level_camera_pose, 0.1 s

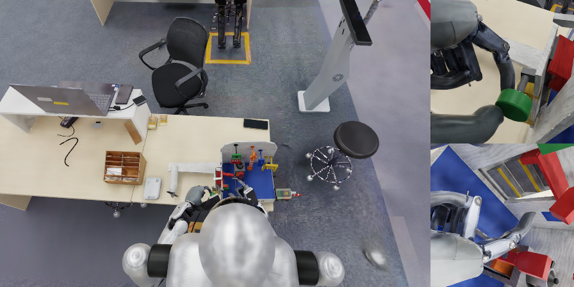R 66 1147 363, -99 1 12, 12 0 99, 71, tips 52 100 119, 45 190 111, 15 109 55, -1 115 59, -24 114 57. L -37 1124 322, 59 80 13, 3 13 -99, 13, tips 39 -123 84, 42 -135 125, 17 -105 64, 1 -110 63, -23 -110 63. Camera 1316, -1 88 47, 100 1 0
R517787341401501512512500599071t500500500i500500500m500500500r500500500l500500500 L491781330559580513503513401013t500500500i500500500m500500500r500500500l500500500

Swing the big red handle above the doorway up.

R517787341401501512512500599077 L492781330559580513504513401006
